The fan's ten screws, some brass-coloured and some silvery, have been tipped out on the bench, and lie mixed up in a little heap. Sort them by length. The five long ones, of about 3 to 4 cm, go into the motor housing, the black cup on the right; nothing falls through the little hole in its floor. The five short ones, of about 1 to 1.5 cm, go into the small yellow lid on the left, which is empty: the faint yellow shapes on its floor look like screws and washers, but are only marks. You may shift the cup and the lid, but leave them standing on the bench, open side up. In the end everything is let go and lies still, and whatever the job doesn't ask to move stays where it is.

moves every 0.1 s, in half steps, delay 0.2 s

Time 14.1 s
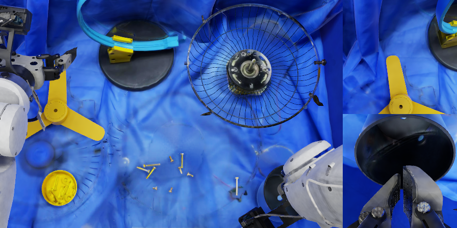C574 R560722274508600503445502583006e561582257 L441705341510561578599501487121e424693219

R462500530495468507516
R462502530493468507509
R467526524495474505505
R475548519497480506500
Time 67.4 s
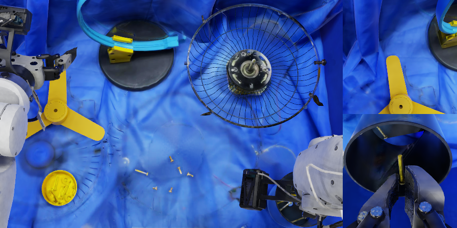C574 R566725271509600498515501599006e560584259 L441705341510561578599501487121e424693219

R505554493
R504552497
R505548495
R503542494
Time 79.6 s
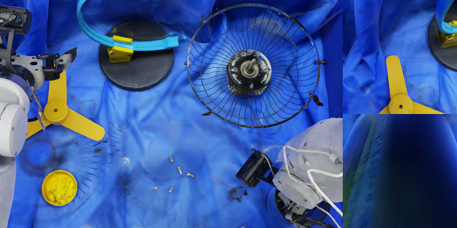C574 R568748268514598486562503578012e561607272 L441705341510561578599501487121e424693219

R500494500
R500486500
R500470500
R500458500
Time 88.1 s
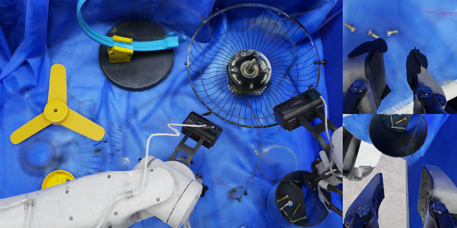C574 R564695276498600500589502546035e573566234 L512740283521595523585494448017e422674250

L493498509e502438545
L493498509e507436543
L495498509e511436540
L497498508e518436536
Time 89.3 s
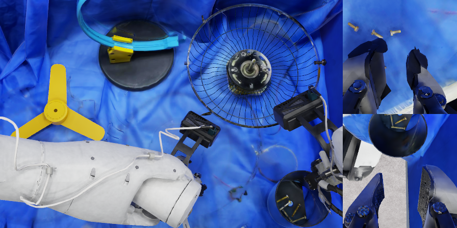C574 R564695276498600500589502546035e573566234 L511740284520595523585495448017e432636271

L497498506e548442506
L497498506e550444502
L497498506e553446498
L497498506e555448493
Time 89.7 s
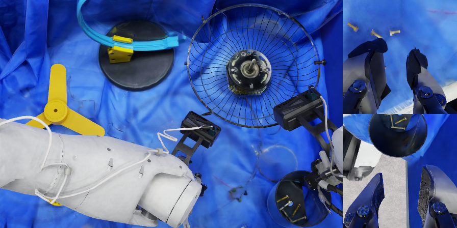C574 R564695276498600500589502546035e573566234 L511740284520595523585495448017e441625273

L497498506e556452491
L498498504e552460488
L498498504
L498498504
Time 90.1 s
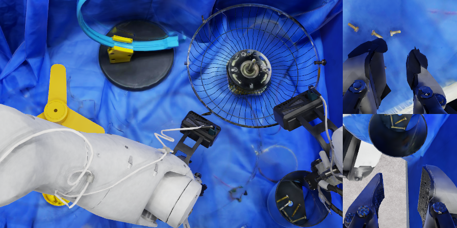C574 R564695276498600500589502546035e573566234 L511740284520595523585495448017e451616272

hold
hold
hold
L495508493496500503500e502504500
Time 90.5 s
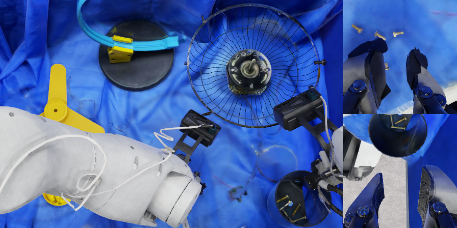C574 R564695276498600500589502546035e573566234 L510739285519595524585496448017e454613271

L480524481484498512500e500516502
L460538465471496521500e495530505
L453542456467492524500e493538507
L455534458469492522500e493538505
L469522470478494515500e496526503
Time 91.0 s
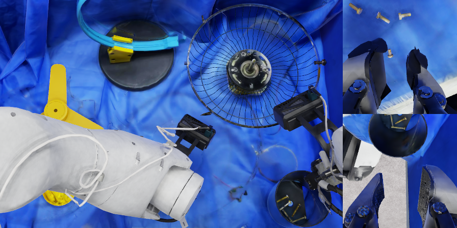C574 R564695276498600500589502546035e573566234 L505744280509599512586498449017e454616271

L488510486489496507500e498514502
L499502496
L500500496
L499500496
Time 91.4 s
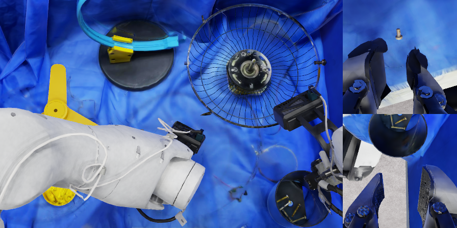C574 R564695276498600500589502546035e573566234 L500748276500600500588500453017e453621272

L499500496
L499502496
L499502496
L499500496
L499500496
L499500496
L499500496
L499500496
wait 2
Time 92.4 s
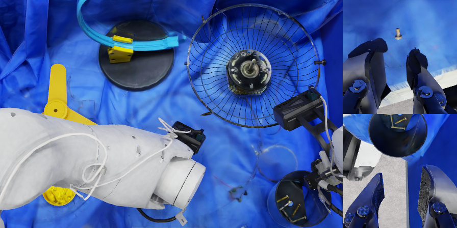C574 R564695276498600500589502546035e573566234 L500748276500600499588500453017e453621272

L502506500
L504512502
L506514503
L504512500
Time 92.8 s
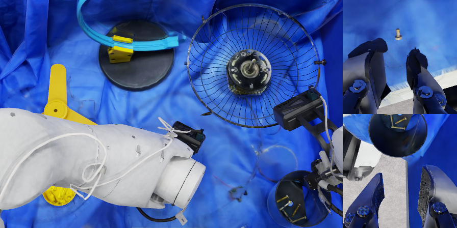C574 R564695276498600500589502546035e573566234 L500748276500600499588499453017e453621272

L504512502
L502514502
L502516500e494522501
L502514500e492522501
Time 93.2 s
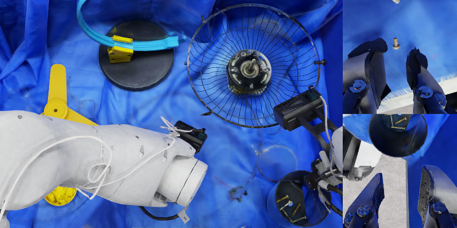C574 R564695276498600500589502546035e573566234 L501751277500600499588499453017e454624272

L502512498
L502512500
L500510500
L498510500
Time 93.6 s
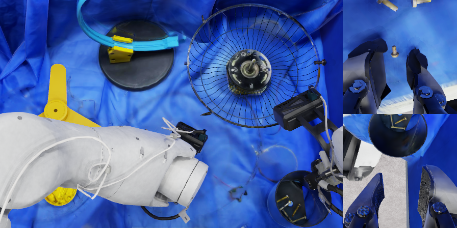C574 R564695276498600500589502546035e573566234 L502753277500600499588499453017e454627272

L500510498
L500510498
L500500500
hold
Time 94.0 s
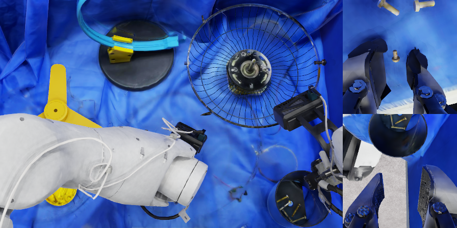C574 R564695276498600500589502546035e573566234 L501754277500600499588500453017e454628272

L500498500
hold
hold
hold
hold
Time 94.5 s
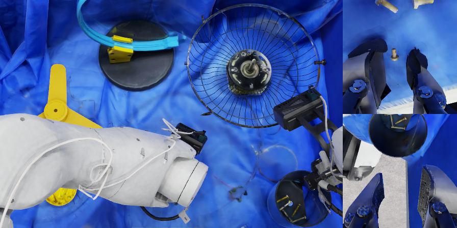C574 R564695276498600500589502546035e573566234 L501754276500600498588499453017e454628272

L500502504
hold
L500502502500500500483
L502502502500500500483
L500502500500500500493
hold
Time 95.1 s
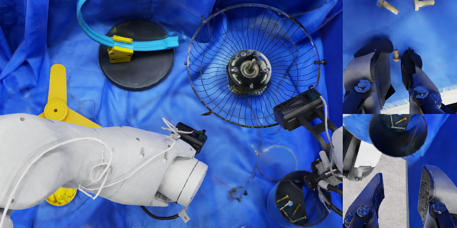C574 R564695276498600500589502546035e573566234 L501754277500600499588499453007e454628272

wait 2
L500486498
L500470498
L500440502
L500420502
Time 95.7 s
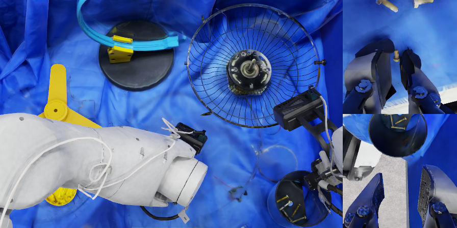C574 R564695276498600500589502546035e573566234 L501753277500600498588499452006e454626272

L501446504
L501480504
L498498498
hold
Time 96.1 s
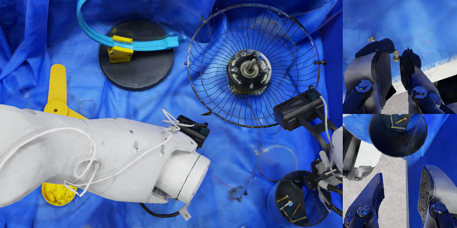C574 R564695276498600500589502546035e573566234 L502742277500600499588499453006e451618272

hold
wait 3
L491500505502502500496e496498500
L466506516504508502496e484496500
L430514530507516505496e469492502
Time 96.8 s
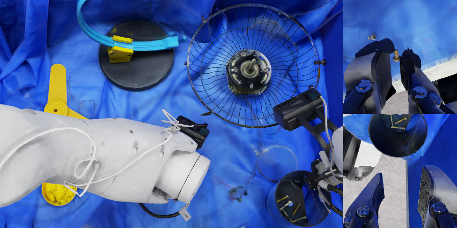C574 R564695276498600500589502546035e573566234 L501742277500600499588499453006e451618272

L395518535507524507496e456488501
L371518530505530509496e446484499
L355518518502532512496e440482497
L349516499498532514496e438484494
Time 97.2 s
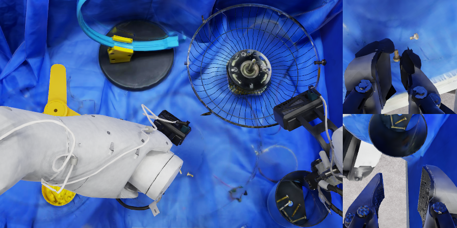C574 R564695276498600500589502546035e573566234 L486745283497600504580504440006e444616272

L351514481492532513496e439484490
L361510471489530511496e441484489
L381506465489526511496e449486488
L407502466489518509496e461490489
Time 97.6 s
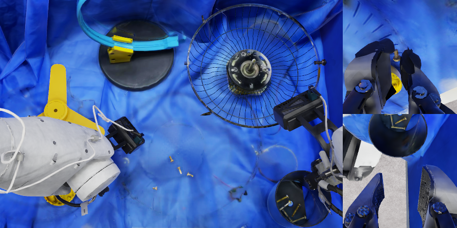C574 R564695276498600500589502546035e573566234 L457748283490599503562509422006e432613271

L447502475494510503496e477494493
L477500489e490496497
L496500498
hold
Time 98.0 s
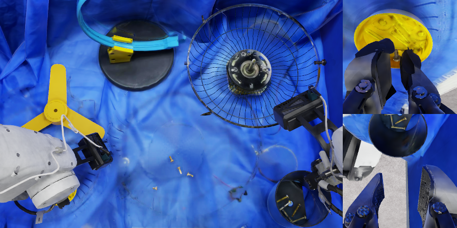C574 R564695276498600500589502546035e573566234 L441748277485599499553507415006e425611269

hold
hold
hold
hold
hold
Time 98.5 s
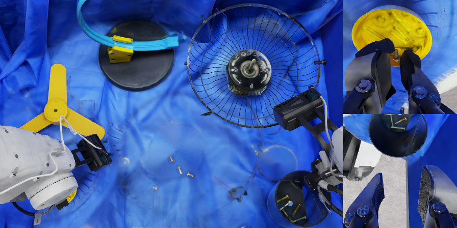C574 R564695276498600500589502546035e573566234 L441748277485599499552507415006e425611269

L500510500
L500520500
L500518496498500502514
L500508496498500502512
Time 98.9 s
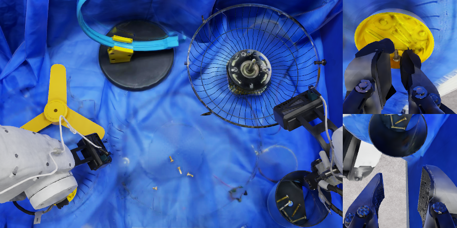C574 R564695276498600500589502546035e573566234 L441749277486599499552507415006e425611269

L500502496498500500509
L501502494
hold
hold
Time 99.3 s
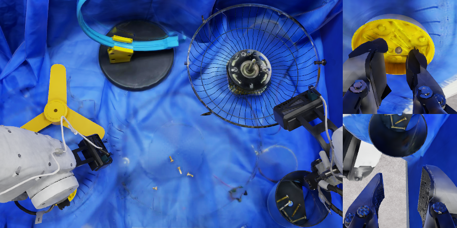C574 R564695276498600500589502546035e573566234 L441751277486599499552506415016e426613270

hold
L510476497498512502500
L520448499496522501500
L514458504500516502500
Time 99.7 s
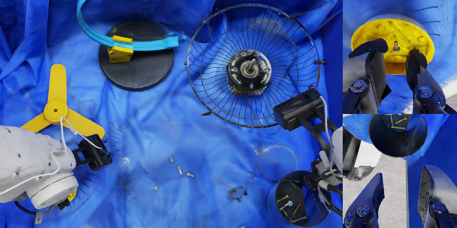C574 R564695276498600500589502546035e573566234 L442750277486599499551506414016e426612269

L503484504502506500500
hold
hold
hold
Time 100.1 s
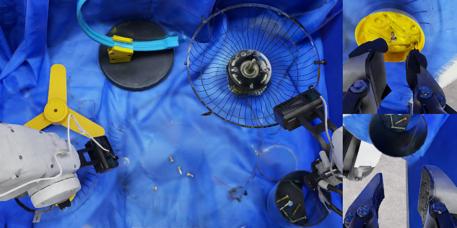C574 R564695276498600500589502546035e573566234 L444744277486599499544505410016e428608269

L553506513499520496500e529512510
L680518528496560485500e588540523
L793522512495588477500e634566525
L704514493496556483500e591546511
L634506478497532490500e558532503
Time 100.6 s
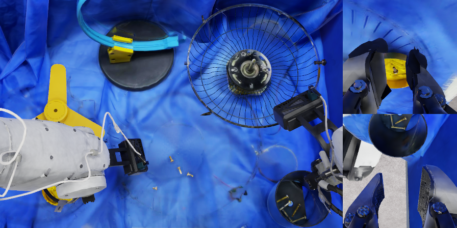C574 R564695276498600500589502546035e573566234 L466746281492600501517502402016e436611271

L556504491498516498500e526516501
L536500488499508496500
hold
hold
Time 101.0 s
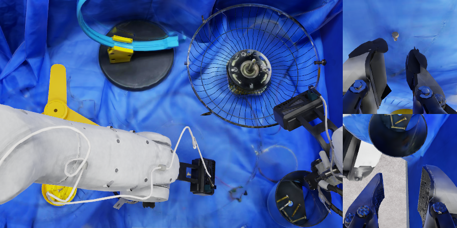C574 R564695276498600500589502546035e573566234 L491747279500600499494499400016e449618272

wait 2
L504510500
L508520501
L510528499
L510528497
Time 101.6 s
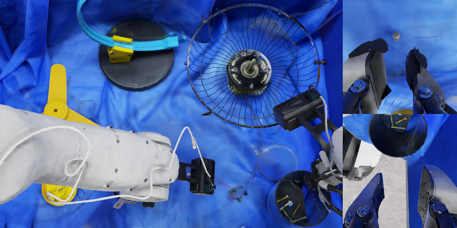C574 R564695276498600500589502546035e573566234 L491748279499600500494500400016e449619272

L506524497
L504520497
L504514499
L504510499
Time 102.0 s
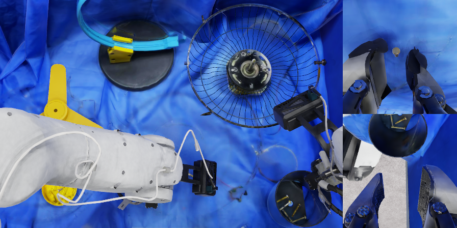C574 R564695276498600500589502546035e573566234 L492753279499600500494500400016e451623272

L504506499500500500484
L504502499500500500484
L502502496498500500494
L502502496
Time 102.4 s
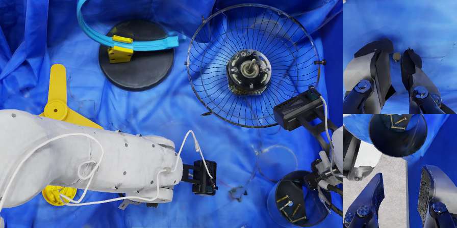C574 R564695276498600500589502546035e573566234 L492755279499600500494500400006e452624272

L502502496
L502502496
L502486496
L502470496
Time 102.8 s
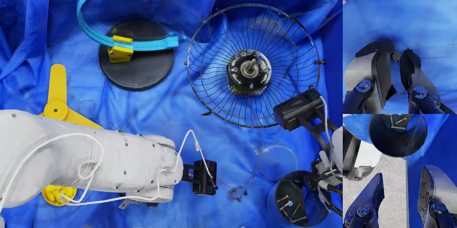C574 R564695276498600500589502546035e573566234 L492755279499600500494500400005e452624272

L502440500
L500420504e472440497
L500444504e478460497
L502480502
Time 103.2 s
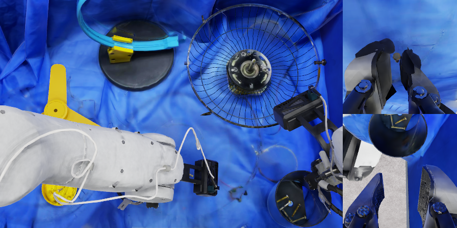C574 R564695276498600500589502546035e573566234 L492747278499600499495499400005e450619272

hold
hold
hold
L474504511504502500496e490496499
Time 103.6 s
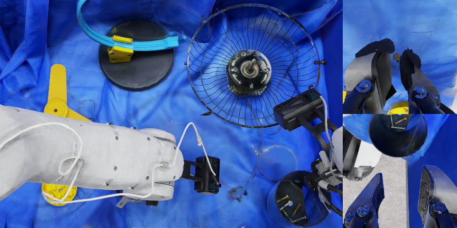C574 R564695276498600500589502546035e573566234 L493743279499600499494499400005e447615272

L413516534508506501496e466488500
L341526549510508503496e436478496
L286526532503508504496e414472491
L279520493496506501496e411472485
L309512462492504501496e422476482
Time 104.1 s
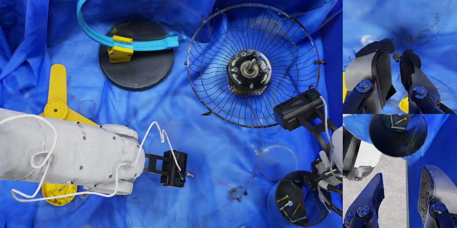C574 R564695276498600500589502546035e573566234 L472746285499600504488504401005e440612271

L378504459490502499496e449484486
L450500478e479492493
L492498497
L504498500
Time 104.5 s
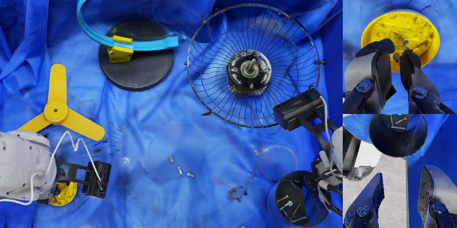C574 R564695276498600500589502546035e573566234 L440749280498600500485499401005e427608269

hold
hold
hold
hold
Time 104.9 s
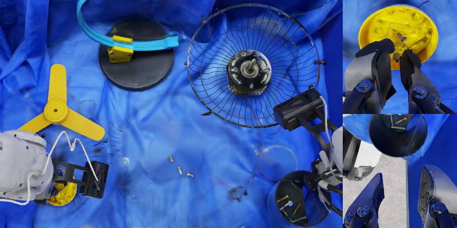C574 R564695276498600500589502546035e573566234 L440748280499600499485499401005e426608269

hold
L500510500
L500520500
L500516498500500500514
L502508498500500500512
L502502502502500500509
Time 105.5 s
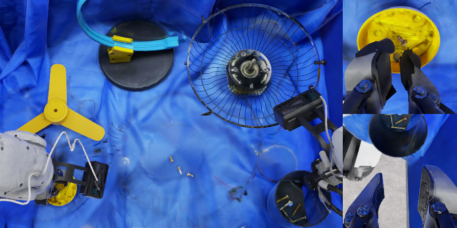C574 R564695276498600500589502546035e573566234 L439750280499600499486499401006e426609269

hold
hold
hold
hold
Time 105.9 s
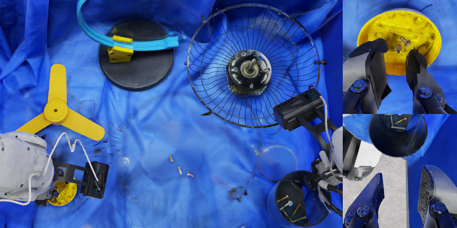C574 R564695276498600500589502546035e573566234 L440751280499600500486500401016e426609269

L510476499500512502500
L520450500500524502500
L515460506500516500500
L505484507
hold
